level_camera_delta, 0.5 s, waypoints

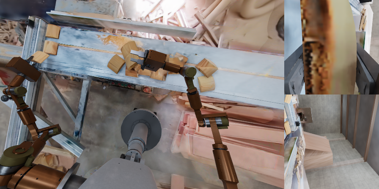R -87 489 204, -95 -20 24, 21 -98 0, 84. L -864 651 274, -6 47 88, 9 -87 48, 28. Base. Head 12 46. Camera 762, -8 100 2, 100 8 0

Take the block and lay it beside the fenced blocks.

R501500501500500499499 L488524508500500500488 B500500500 E500500
